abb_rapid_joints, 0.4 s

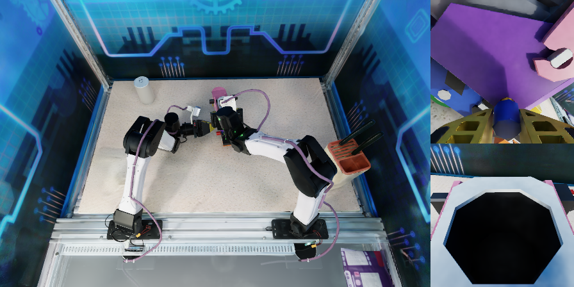R joints 41 104 64 11 29 15, 432 -36 158, 89 14 -43, 16 -99 1, 73. L joints -17 140 65 75 64 -47, 423 14 68, 15 -99 -1, -68 -11 73, 19. Camera -164 -8 951, 49 1 -87, 0 -100 -2
T_ROB_R: MoveAbsJ [41.0,103.5,63.6,11.0,29.0,14.7], vmax, fine, tool0;
T_ROB_R: g_MoveTo 72.5;
T_ROB_L: MoveAbsJ [-17.5,140.2,64.9,75.1,64.2,-46.8], vmax, fine, tool0;
T_ROB_L: g_MoveTo 19.5;

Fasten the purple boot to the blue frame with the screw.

T_ROB_R: MoveAbsJ [41.2,103.5,64.1,9.4,28.8,14.8], vmax, fine, tool0;
T_ROB_R: g_MoveTo 60.1;
T_ROB_L: MoveAbsJ [-18.0,139.5,64.5,75.0,62.9,14.2], vmax, fine, tool0;
T_ROB_L: g_MoveTo 7.4;
